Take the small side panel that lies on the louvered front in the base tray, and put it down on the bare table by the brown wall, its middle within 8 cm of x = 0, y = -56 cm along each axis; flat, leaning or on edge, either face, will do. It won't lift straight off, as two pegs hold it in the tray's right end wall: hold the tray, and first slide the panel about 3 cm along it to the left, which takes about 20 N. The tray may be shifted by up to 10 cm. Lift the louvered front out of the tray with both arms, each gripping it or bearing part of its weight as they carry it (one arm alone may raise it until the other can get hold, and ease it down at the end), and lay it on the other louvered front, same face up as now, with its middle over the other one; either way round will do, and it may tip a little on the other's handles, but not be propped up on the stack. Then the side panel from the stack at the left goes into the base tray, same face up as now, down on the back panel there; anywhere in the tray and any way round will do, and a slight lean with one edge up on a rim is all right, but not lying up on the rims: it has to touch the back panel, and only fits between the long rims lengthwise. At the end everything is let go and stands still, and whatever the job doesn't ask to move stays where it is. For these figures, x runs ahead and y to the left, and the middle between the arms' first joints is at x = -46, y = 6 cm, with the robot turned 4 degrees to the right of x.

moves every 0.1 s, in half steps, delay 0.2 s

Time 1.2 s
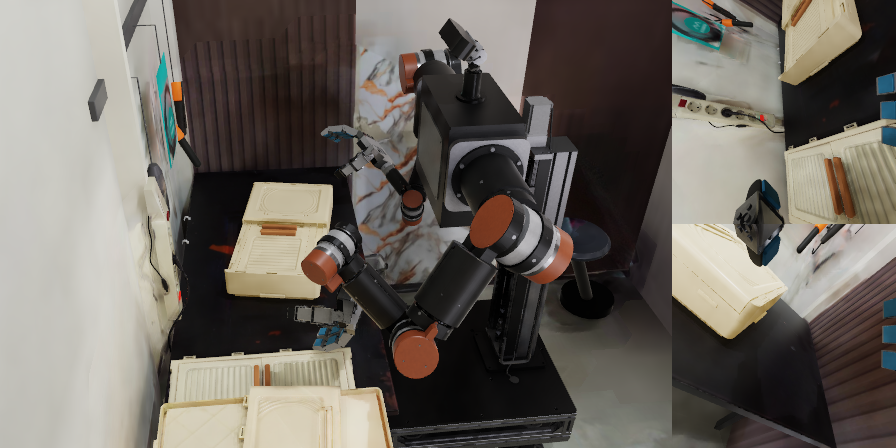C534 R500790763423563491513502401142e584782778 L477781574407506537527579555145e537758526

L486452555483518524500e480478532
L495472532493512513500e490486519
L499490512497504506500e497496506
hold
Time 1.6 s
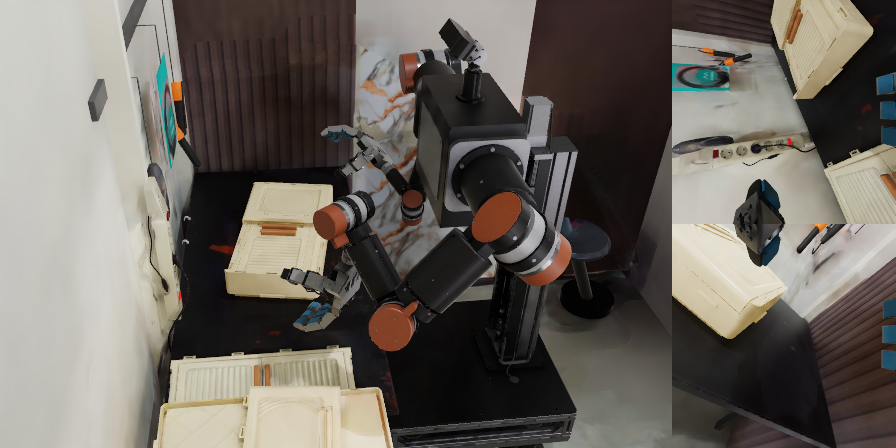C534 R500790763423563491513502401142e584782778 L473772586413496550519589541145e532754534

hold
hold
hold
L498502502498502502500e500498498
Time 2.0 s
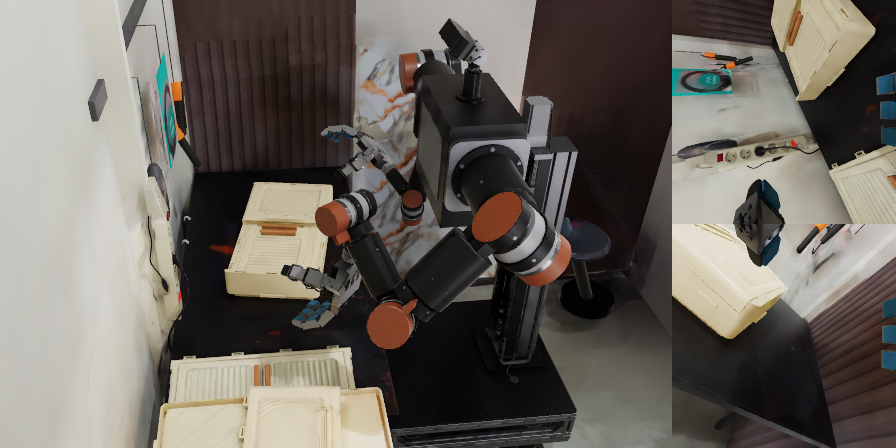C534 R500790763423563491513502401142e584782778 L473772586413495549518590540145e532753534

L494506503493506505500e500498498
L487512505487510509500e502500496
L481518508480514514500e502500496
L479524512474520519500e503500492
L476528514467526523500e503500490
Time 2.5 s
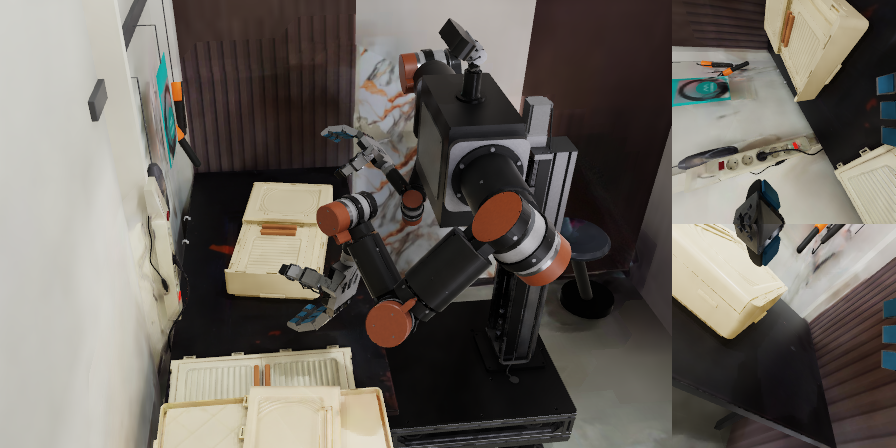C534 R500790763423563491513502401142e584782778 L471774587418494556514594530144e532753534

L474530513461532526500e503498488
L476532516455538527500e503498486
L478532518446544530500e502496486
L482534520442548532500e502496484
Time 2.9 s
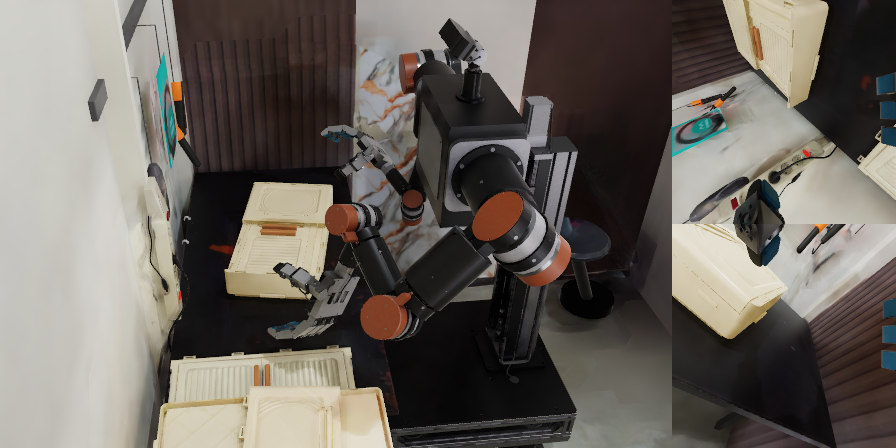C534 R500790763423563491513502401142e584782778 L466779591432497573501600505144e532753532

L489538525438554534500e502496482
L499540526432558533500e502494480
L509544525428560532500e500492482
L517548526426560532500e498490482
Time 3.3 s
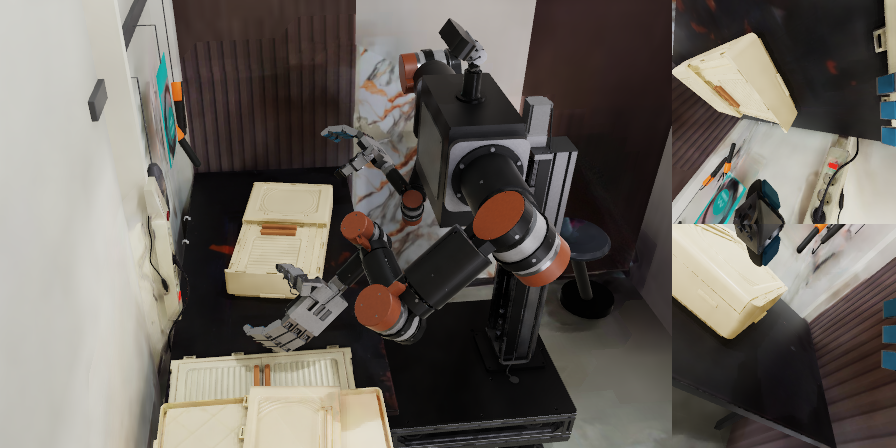C534 R500790763423563491513502401142e584782778 L462788597468528590465585461144e533752528

L524552523424560532500e498490482
L532554520426562532500e498490480
L537558512428560530500e498488480
L540558506430554531500e496488483
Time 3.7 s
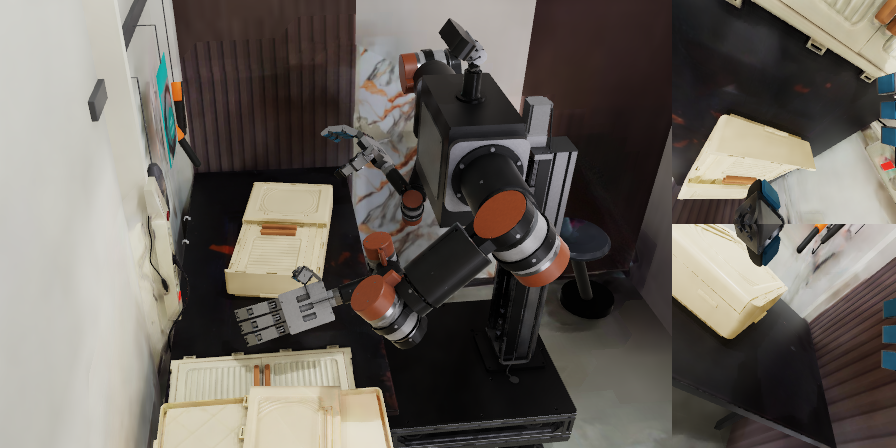C534 R500790763423563491513502401142e584782778 L467799602495571570426544449144e533750524

L540554500436550529500e495490487
L539550496443546524500e496488485
L533544492451540521500e497490488
L527536491462532518500e497492492
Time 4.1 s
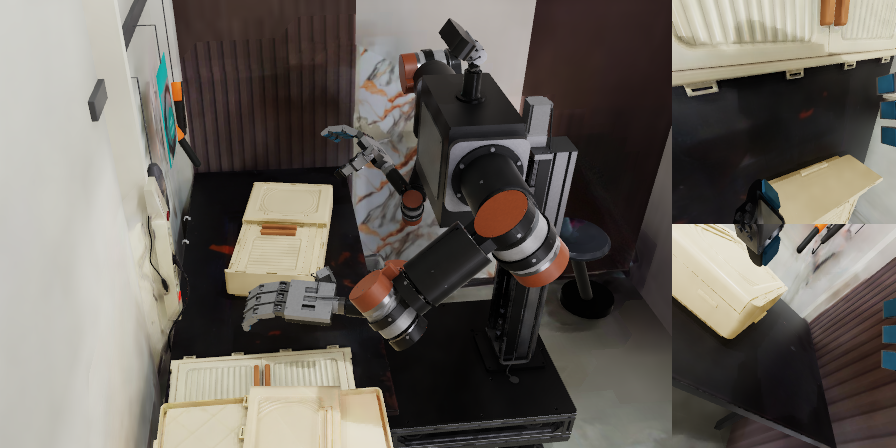C534 R500790763423563491513502401142e584782778 L476811602496596529404504471144e532748521

L521526490472522513500e499496494
L513514495485512508500e498498498
L504506498496504504500e500500500
hold
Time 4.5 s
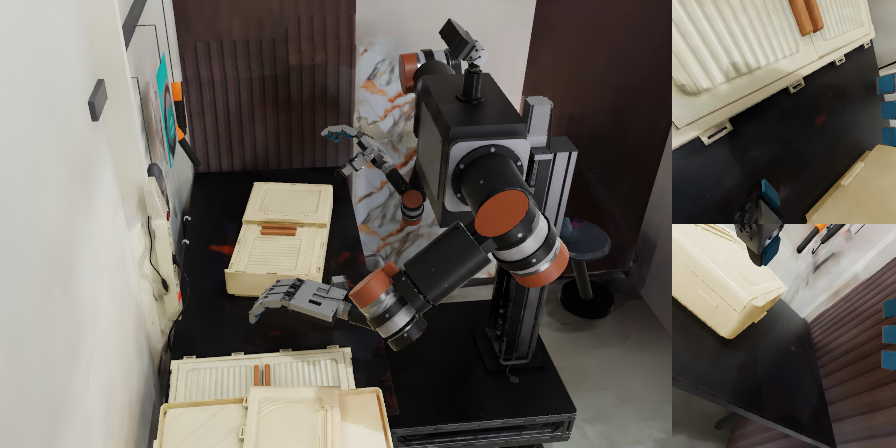C534 R500790763423563491513502401142e584782778 L480816601489599509401490489144e532746519

hold
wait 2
R498504502502496496500e505496511
R493510505511484487500e518488540
R491516505520470478500e532472572
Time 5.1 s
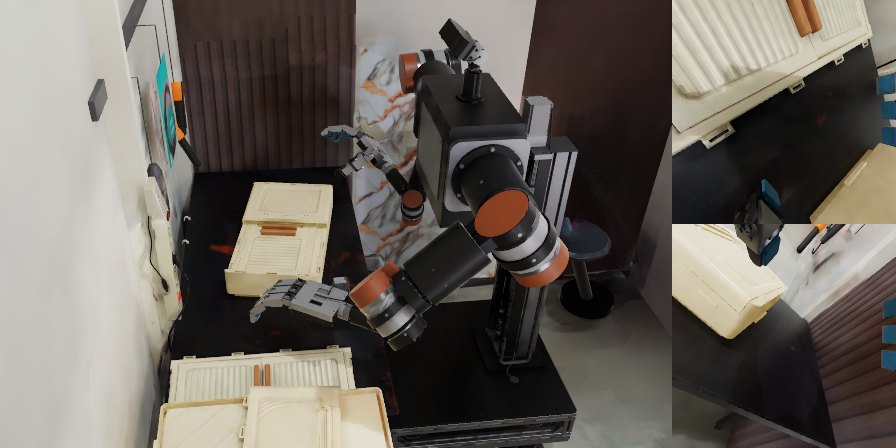C534 R500791763424564491515503401141e586781782 L480816601488599509401489489144e531746519

R496516502527460473500e538460591
R504514496531458473500e538450593
R509510493530464479500e528452577
R509506495520476486500e517466548
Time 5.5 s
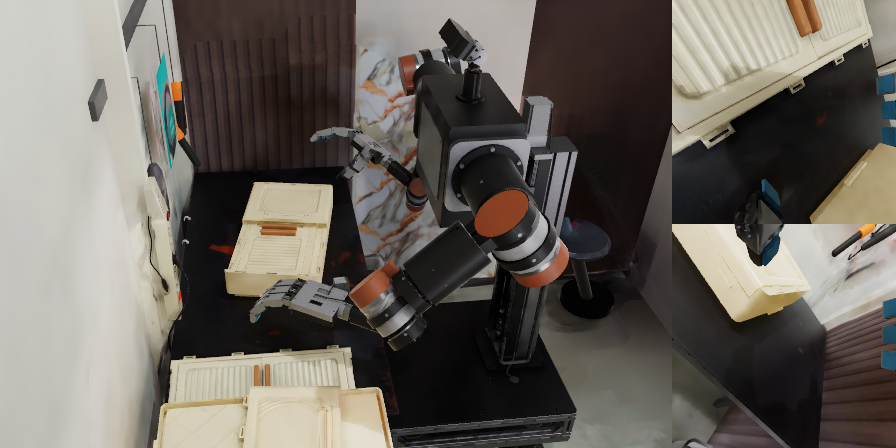C534 R499794762441579486543516411141e591775794 L480816601488599509401489489144e532746519

R506502501507490495500e508486521
R502500502
hold
hold
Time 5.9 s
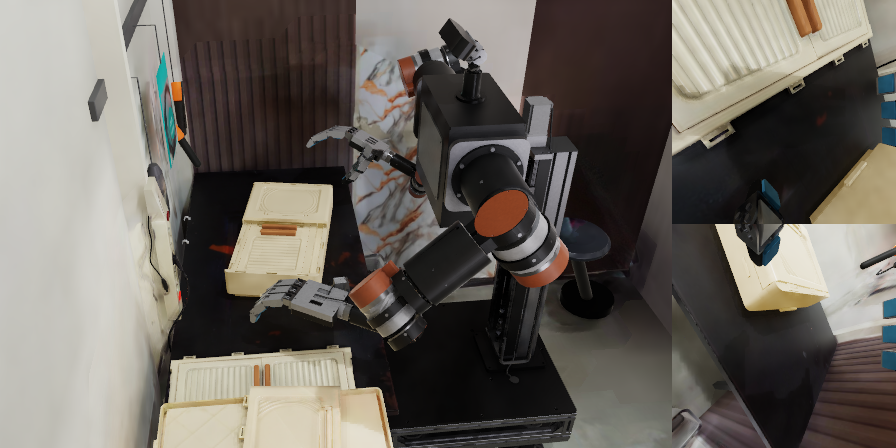C534 R500795762447584487553520418141e594770803 L480816601488599509401489489144e532746519

hold
R494508495506498497500e498500502
R483528486519488490500e491498509
R472548479532478481500e484492520
R468562482541472476500e479490528
R473566489543472476500e479488528
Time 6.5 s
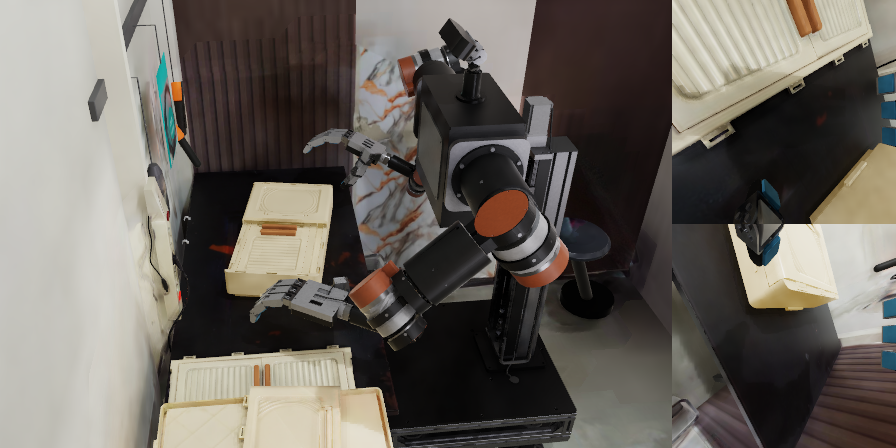C534 R497801759455589495562527426141e592769805 L480816601488599509401489489144e532746519

R480558498538478482500e482490522
R488536501525486489500e489494513
R494514501511494495500e495498506
hold
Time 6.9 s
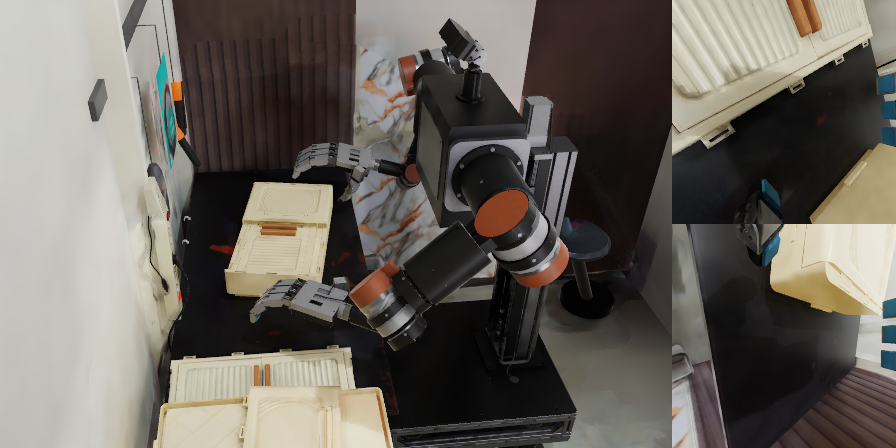C534 R493813757468594513577534447141e589767809 L480816601488599509401489489144e532746519

hold
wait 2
R500502500
hold
R500504500
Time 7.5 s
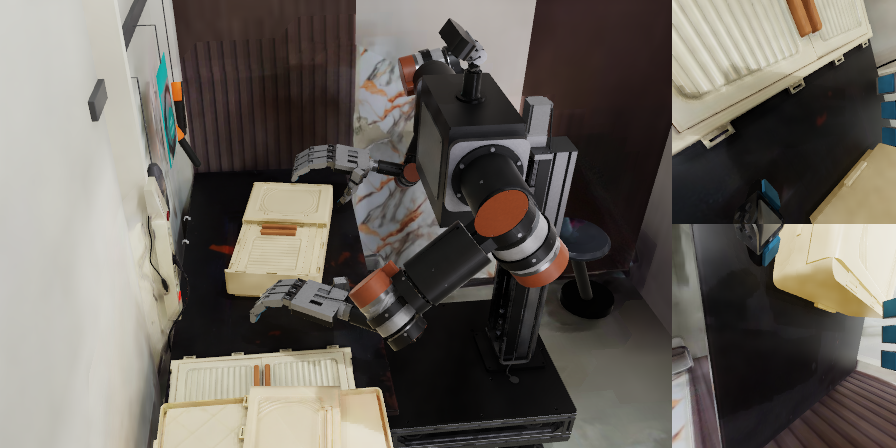C534 R492814757468594514578534447141e588767810 L480816601488599509401489489144e532746519

R500506500
R500506500
R500504500
R502504500
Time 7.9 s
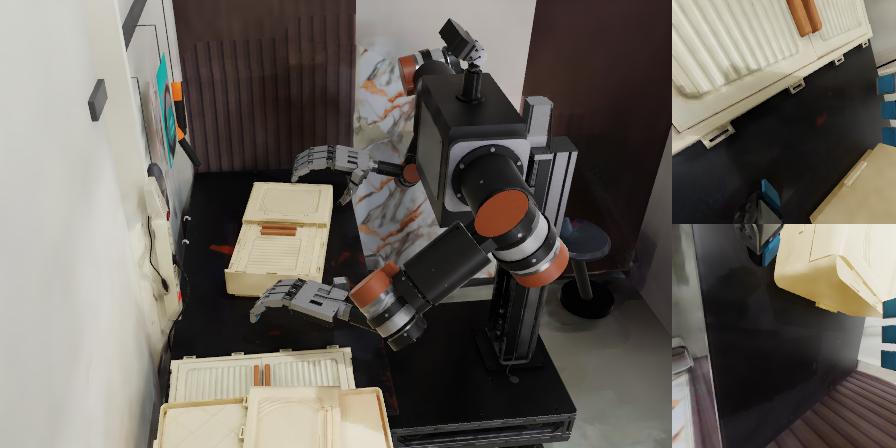C534 R492814758468594514578534447141e588767809 L480816601488599509401489489144e532746519

R502504500
R500504498
R500504498
hold
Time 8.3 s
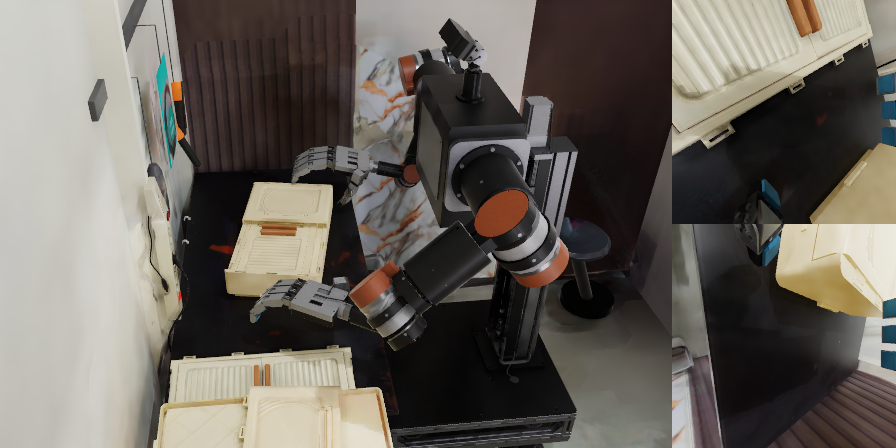C534 R492815758468594514578534447141e588767809 L480816601488599509401489489144e532746519

R500504500
R500504500
R500504500
hold
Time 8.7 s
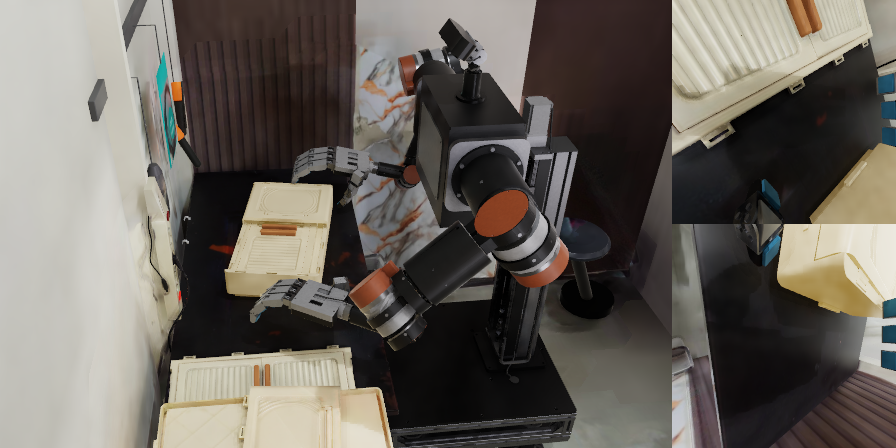C534 R492816758468594514578534447141e588768809 L480816601488599509401489489144e532746519

R500504500
R500504500
R500500500
hold
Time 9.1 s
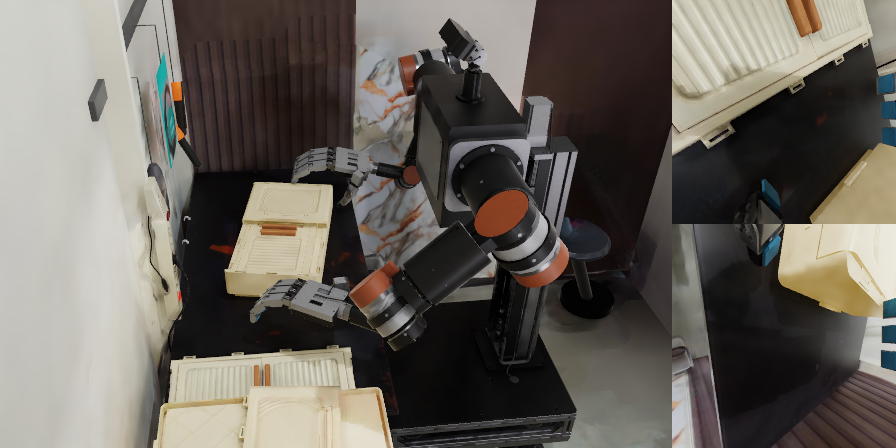C534 R492816758468594514578534447141e588768809 L480816601488599509401489489144e532746519

hold
hold
R500502500
R500504500
R501502488
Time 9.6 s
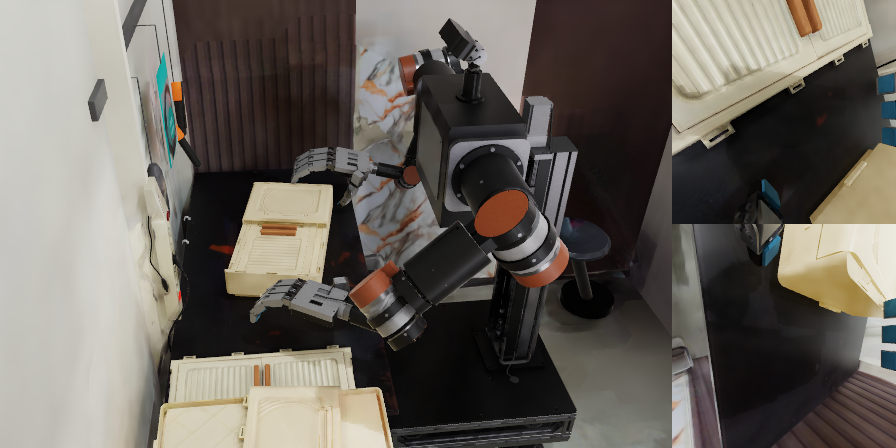C534 R492816758468594514578534447142e588768808 L480816601488599509401489489144e532746519

R501502476
R501500470
R502500478
R502500478500502500500
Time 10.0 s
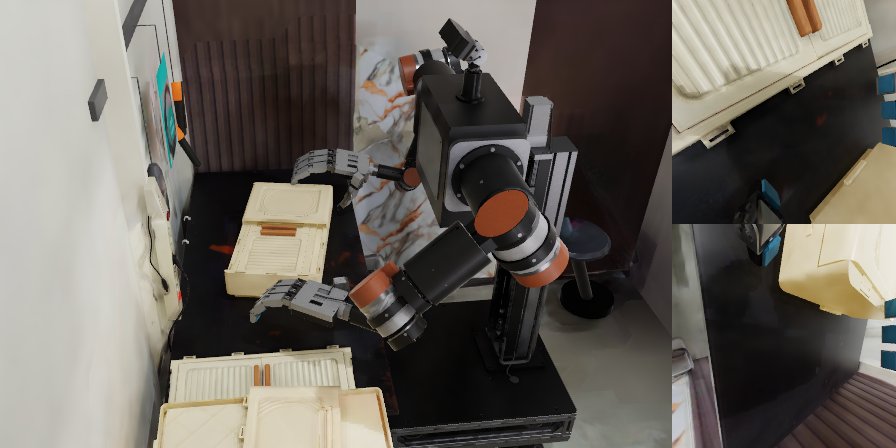C534 R492816754468594514578535447142e588770806 L480816601488599509401489489144e532746519

R501500472
R501500468
R500500478
R500500478
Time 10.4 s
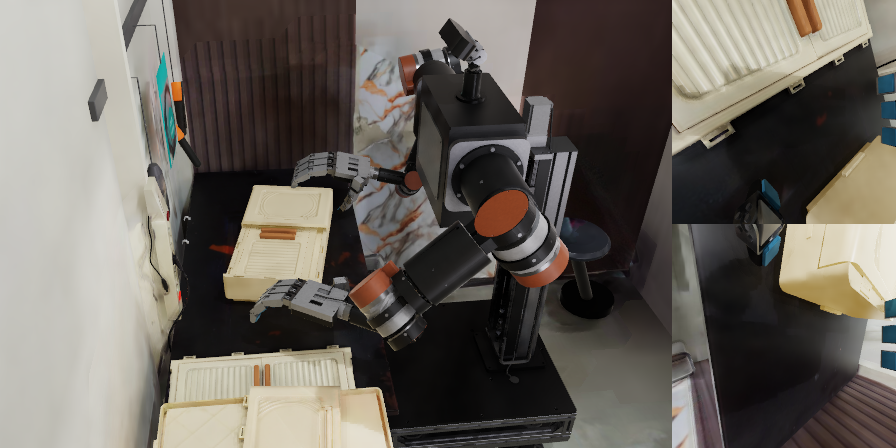C534 R493816749468594515577535446142e588772802 L480816601488599509401489489144e532746519

R503500472
R503500470498502500500
R500500478
R500500480
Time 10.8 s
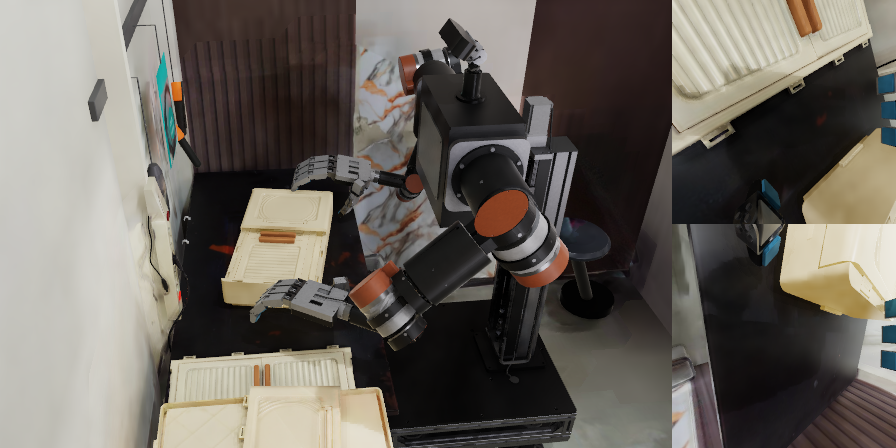C534 R493816744468594515577535446142e588774798 L480816601488599509401489489144e532746519

R502500480
R502500478
R500500480
R500500484
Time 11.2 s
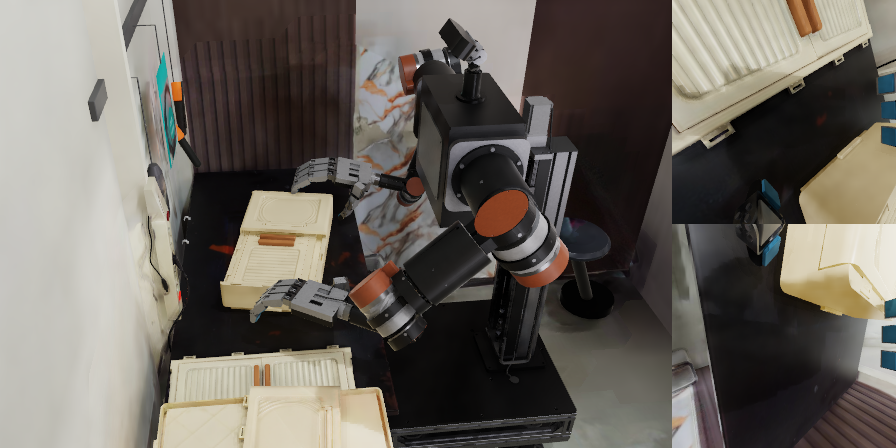C534 R493816740468594515576534445142e588776795 L480816601488599509401489489144e532746519

R501502488
R501502488
R499500488
R499500488
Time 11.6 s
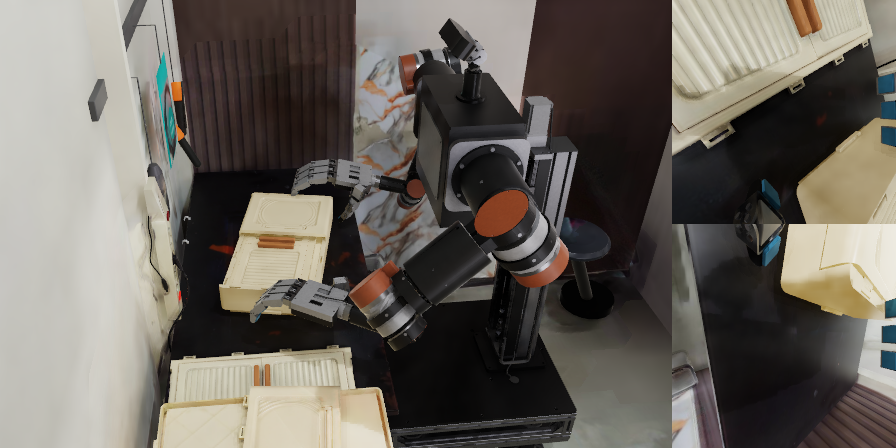C534 R493817737468594515576534445142e588777793 L480816601488599509401489489144e532746519

R499500490
R499500490
R499500490
R499500490
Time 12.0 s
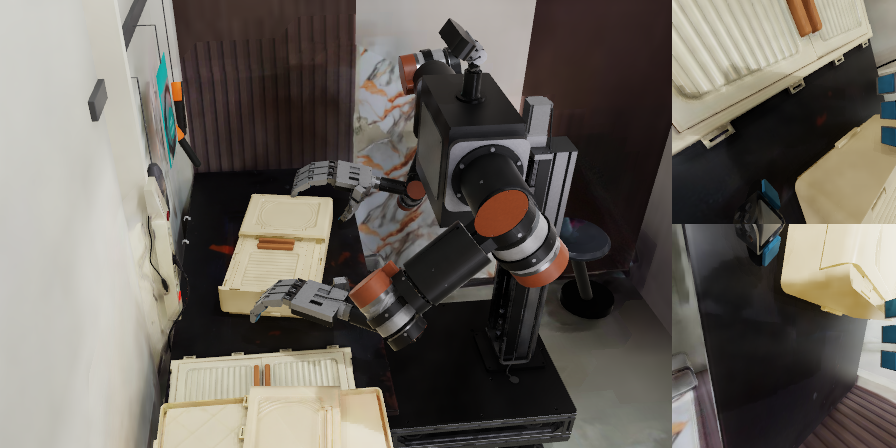C534 R493817735468594515576534445142e587778791 L480816601488599509401489489144e532746519

R499500492
R501500492
R501500492
R501500494
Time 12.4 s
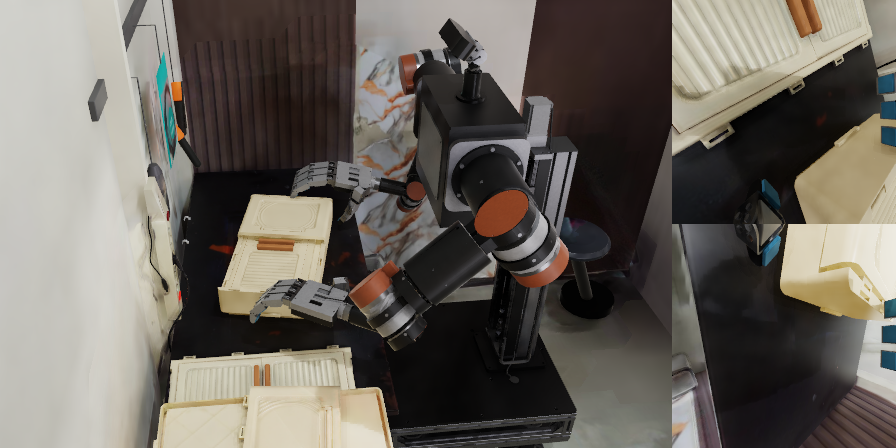C534 R493817734468594515576534445142e587778790 L480816601488599509401489489144e532746519

R501500492
R499500492
R499500492
R501500494
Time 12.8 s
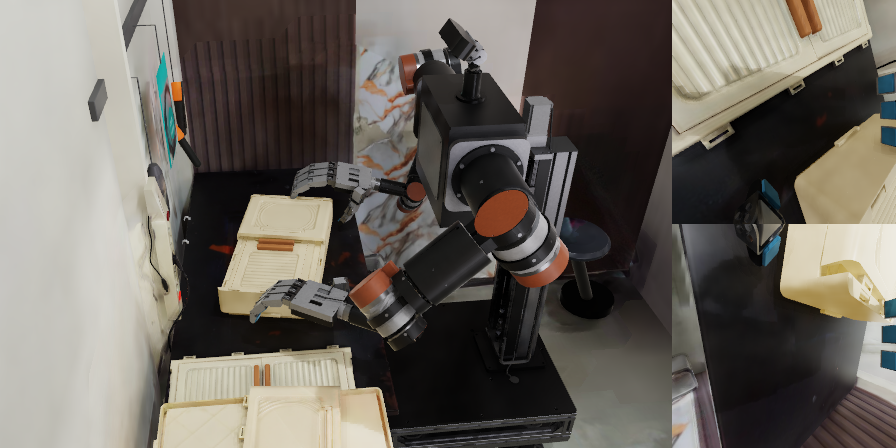C534 R493816733468594515577534446141e587778789 L480816601488599509401489489144e532746519

R501500494
R499500494
R499500494
R501500494
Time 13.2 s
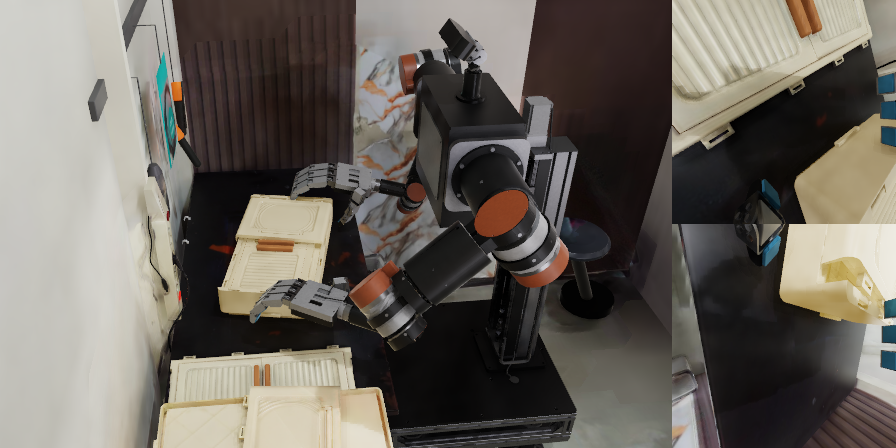C534 R493816732468594515577534446141e587779788 L480816601488599509401489489144e532746519

R500500496
hold
hold
hold
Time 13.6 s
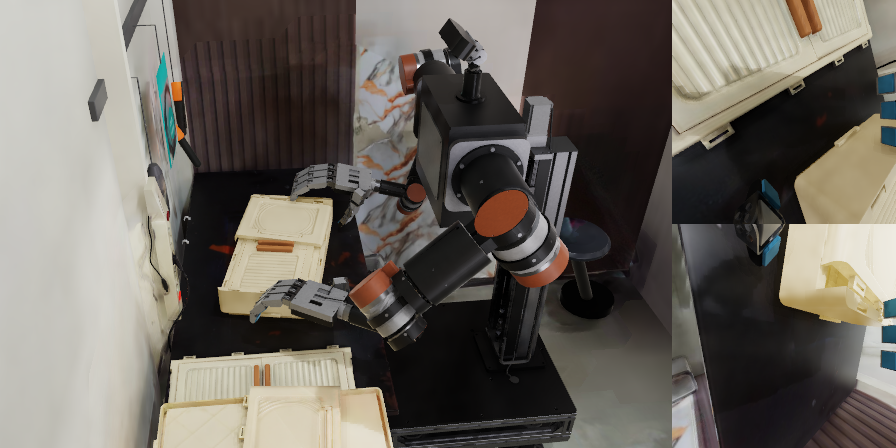C534 R493817731469594514577534446141e587779788 L480816601488599509401489489144e532746519

hold
R500484502503502490500
R500468502504502478500
R502464502503502474500
R502462502503502476500
R500462502503502476500
R498464504503502476500
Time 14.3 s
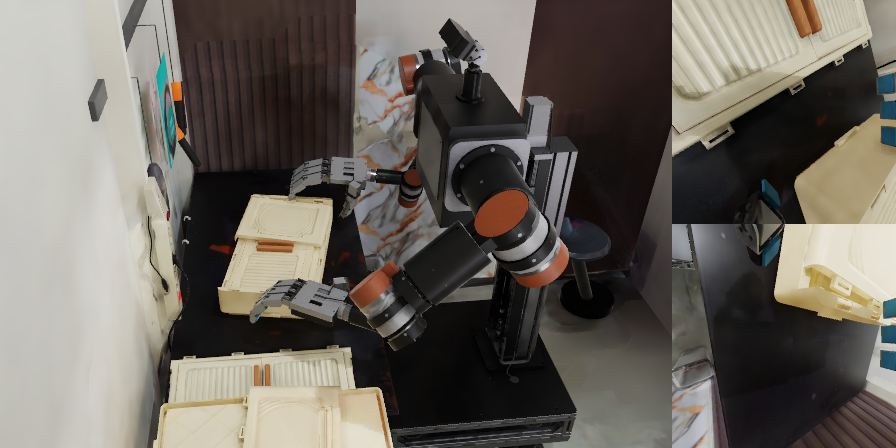C534 R493809732486597520581523446141e591778786 L480816601488599509401489489144e532746519

R488466503503504476500
R478468502503504476500
R480478498500502484500
R486488497497500494500
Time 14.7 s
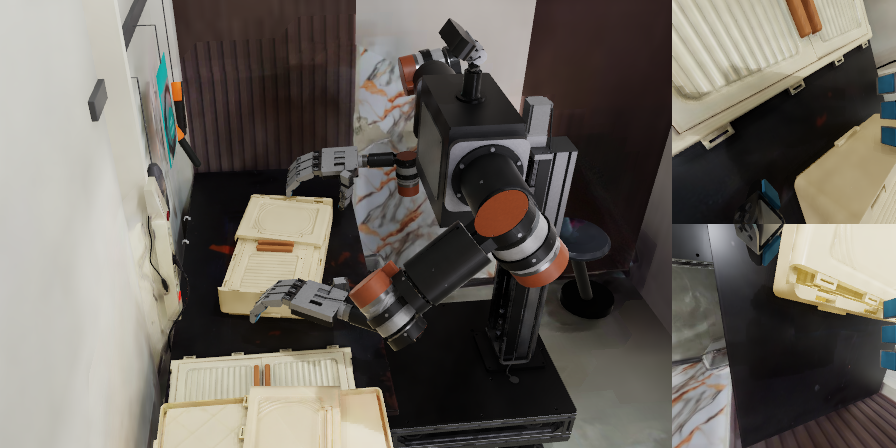C534 R491803733505597525583510445141e593780778 L480816601488599509401489489144e532746519

R490494499
R490494501500500496500
R490496501
R492496499498500498500
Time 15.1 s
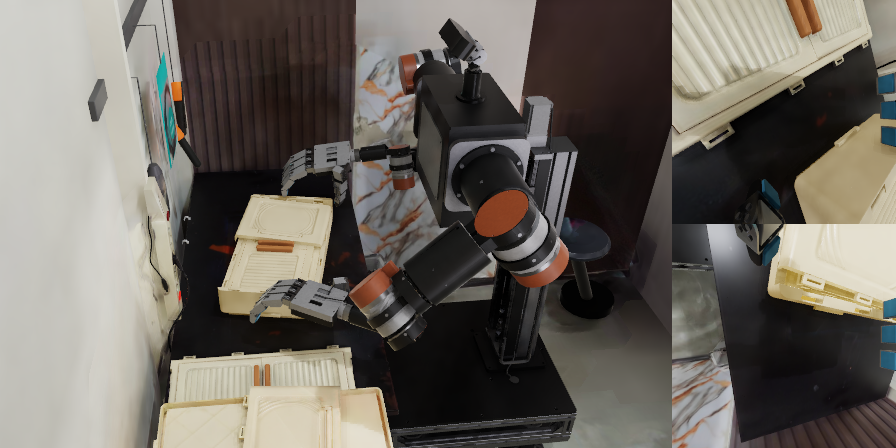C534 R488801733509597525583506445141e590782772 L480816601488599509401489489144e532746519

R494496501500500496500
R494496501
R494496499
R496498500500500498500
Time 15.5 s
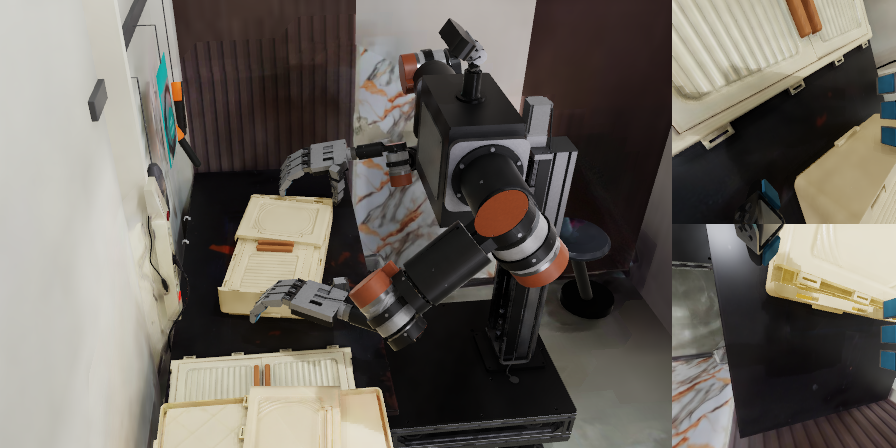C534 R487800733511596524584504445141e588783770 L480816601488599509401489489144e532746519

R496498500
R494498501500502498500
R494498501
R496498500500500498500
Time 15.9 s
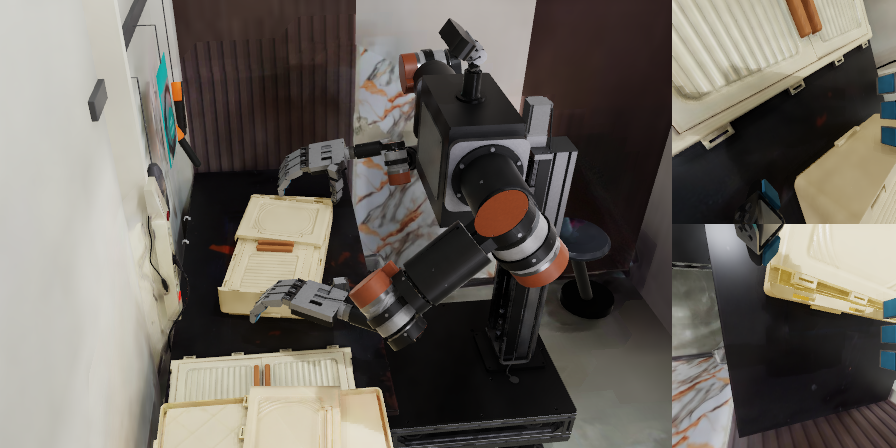C534 R486800733513596525583503445141e587783768 L480816601488599509401489489144e532746519

R496498502
R494498499498500498500e481504506
R496498500e479504506
R496496502500500498500
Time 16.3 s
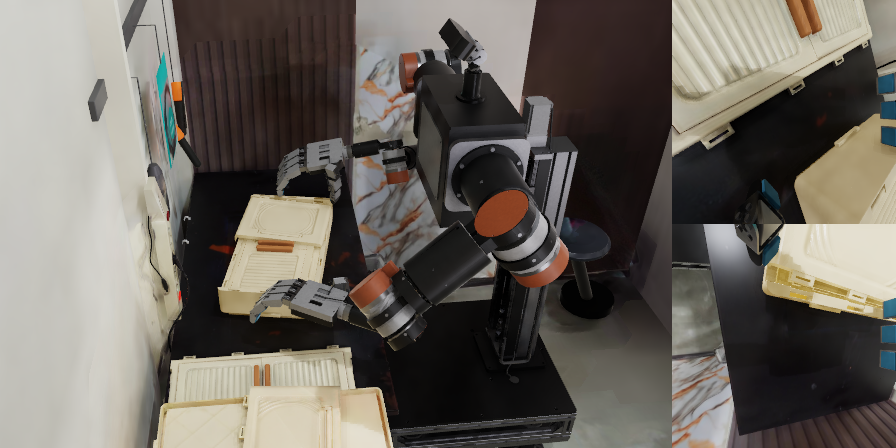C534 R485799733514596524583502445141e584783767 L480816601488599509401489489144e532746519

R496498502
R496498500
hold
hold
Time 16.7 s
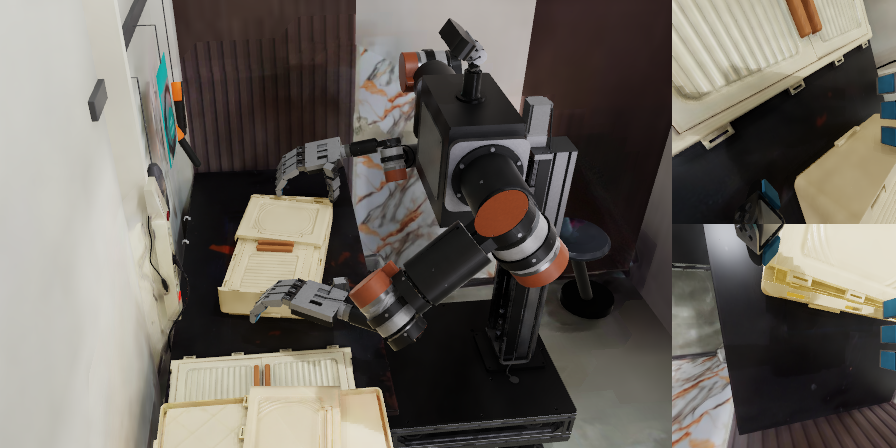C534 R484799733515596525583501445141e582784768 L480816601488599509401489489144e532746519

hold
hold
R500502500
R500504498
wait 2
R500502500
R500504500
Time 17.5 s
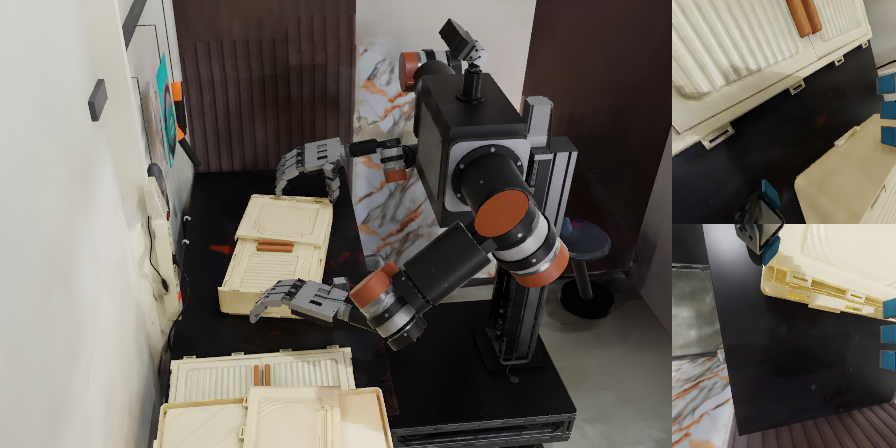C534 R484799733515596525583501445141e582784768 L480816601488599509401489489144e532746519

R500504500
R500504500e491500509
R500504500e491500509
R498504500
